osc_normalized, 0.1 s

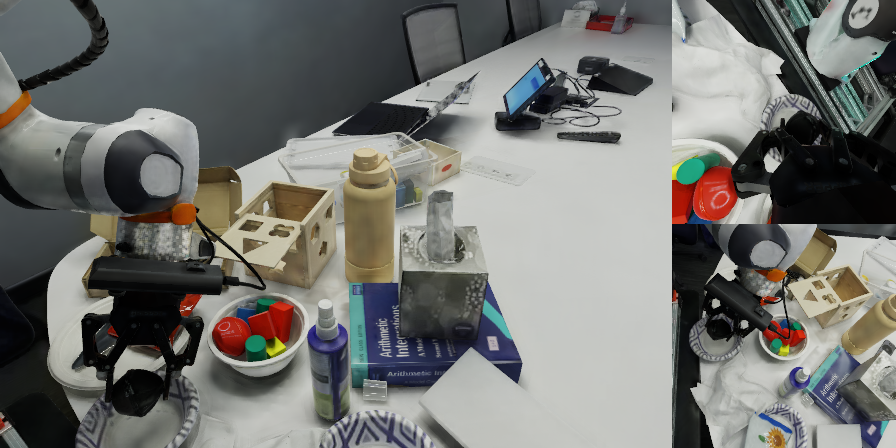R 194 94 84, -49 -22 -84, -77 56 31, 61. Camera 69 -349 558, 65 55 -53, 63 -78 -4

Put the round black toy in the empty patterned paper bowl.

[0.000, 0.001, -0.002, 0.000, 0.000, 0.000, 0.51]
